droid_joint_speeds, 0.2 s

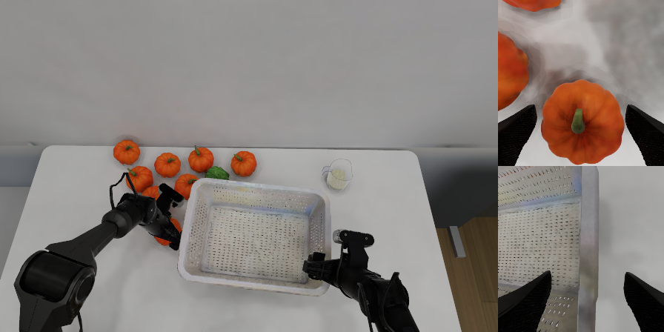R joints 10 65 -39 15 40 9, 263 -225 182, 49 22 -84, -6 -96 -29, 71. L joints -17 117 -70 -8 39 20, 374 171 24, 11 -11 -99, -54 -84 3, 100. Camera 29 -49 1002, 50 1 -87, 4 -100 2

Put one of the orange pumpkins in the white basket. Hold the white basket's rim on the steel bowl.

[0.02, 0.01, -0.01, -0.05, 0.00, 0.02, 0.69, 0.00, 0.00, 0.00, 0.00, 0.00, 0.00, 0.40]
